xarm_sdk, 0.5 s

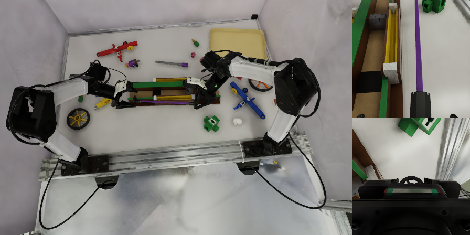R 211 -110 100, -34 57 -75, -85 15 50, 45. L 260 166 102, -13 -85 -51, -99 14 1, 70. Camera -145 5 885, 36 -2 -93, -9 -100 -2
right.set_servo_cartesian([210.7, -109.6, 100.4, 145.9, 25.9, -116.2])
right.set_gripper_position(408)
left.set_servo_cartesian([260.0, 165.8, 102.1, 179.3, -59.6, -97.5])
left.set_gripper_position(631)

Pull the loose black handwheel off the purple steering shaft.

right.set_servo_cartesian([212.5, -110.0, 100.0, 146.3, 26.1, -116.3])
right.set_gripper_position(0)
left.set_servo_cartesian([253.1, 164.4, 101.5, 179.2, -59.6, -98.0])
left.set_gripper_position(382)
